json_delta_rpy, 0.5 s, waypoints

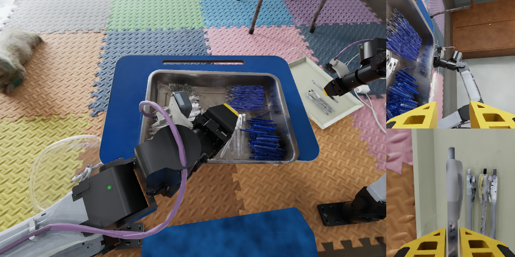R 453 -453 -118, 29 15 -94, 41 -91 -2, 7. L 203 70 153, 68 -71 -17, 4 -19 98, 23. Camera 20 170 474, 45 -8 -89, -9 -99 5

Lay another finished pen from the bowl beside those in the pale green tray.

{"right": {"position": {"x": -2.6, "y": -9.8, "z": -31.3}, "rotation": {"roll": -1.5, "pitch": 1.6, "yaw": 0.0}, "grip": 0.00}, "left": {"position": {"x": -0.1, "y": -0.9, "z": 0.7}, "rotation": {"roll": 0.0, "pitch": -0.1, "yaw": 0.0}}}
